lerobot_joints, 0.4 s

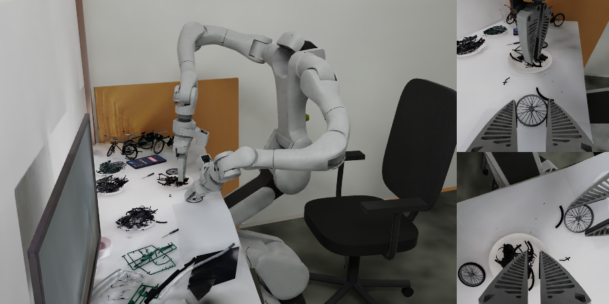R joints 25 -26 -129 -113 11 -16 56, 437 -60 51, 8 -4 -100, 46 89 0, 21. L joints 80 56 23 -111 -20 22 -57, 421 65 19, 12 -76 -64, -99 -15 0, 60. Camera 884 1682 809, -33 -88 -34, -94 35 0
{"right_j1.pos": 25.2, "right_j2.pos": -25.7, "right_j3.pos": -129.2, "right_j4.pos": -113.2, "right_j5.pos": 11.2, "right_j6.pos": -16.4, "right_j7.pos": 55.5, "right_grip.pos": 18, "left_j1.pos": 79.6, "left_j2.pos": 56.1, "left_j3.pos": 23.4, "left_j4.pos": -110.7, "left_j5.pos": -20.1, "left_j6.pos": 22.0, "left_j7.pos": -56.8, "left_grip.pos": 50}

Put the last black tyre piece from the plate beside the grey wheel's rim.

{"right_j1.pos": 25.2, "right_j2.pos": -25.8, "right_j3.pos": -129.6, "right_j4.pos": -113.0, "right_j5.pos": 11.0, "right_j6.pos": -16.0, "right_j7.pos": 55.6, "right_grip.pos": 18, "left_j1.pos": 79.6, "left_j2.pos": 56.1, "left_j3.pos": 23.4, "left_j4.pos": -110.7, "left_j5.pos": -20.1, "left_j6.pos": 22.0, "left_j7.pos": -56.8, "left_grip.pos": 48}
